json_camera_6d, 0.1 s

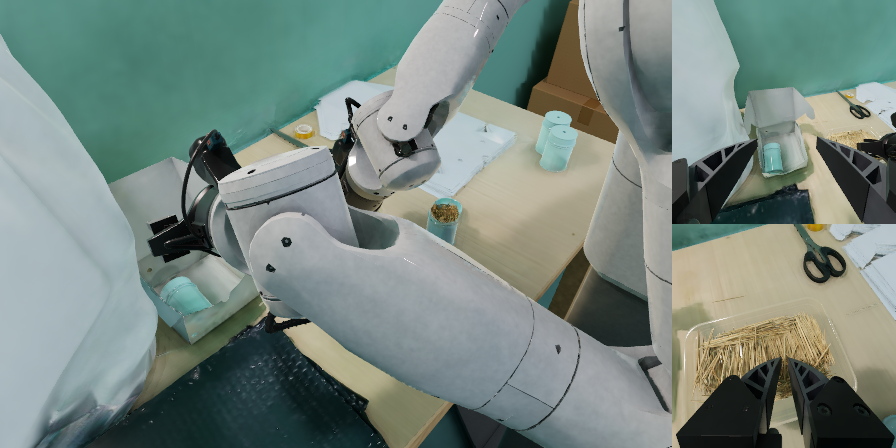R 12 -5 852, -24 34 91, 89 -28 35, 9. L -142 -10 589, -44 -6 89, 84 -37 40, 80. Camera 616, 0 -73 -68
{"right": {"position": [0.012, -0.005, 0.852], "rotation": [-0.375, -0.896, 0.238, 0.894, -0.282, 0.348], "gripper": 0.009}, "left": {"position": [-0.142, -0.010, 0.589], "rotation": [-0.304, -0.929, -0.212, 0.842, -0.366, 0.395], "gripper": 0.080}}

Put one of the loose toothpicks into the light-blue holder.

{"right": {"position": [0.013, -0.002, 0.855], "rotation": [-0.379, -0.895, 0.236, 0.892, -0.286, 0.349], "gripper": 0.008}, "left": {"position": [-0.142, -0.010, 0.589], "rotation": [-0.304, -0.929, -0.212, 0.842, -0.366, 0.395], "gripper": 0.080}}
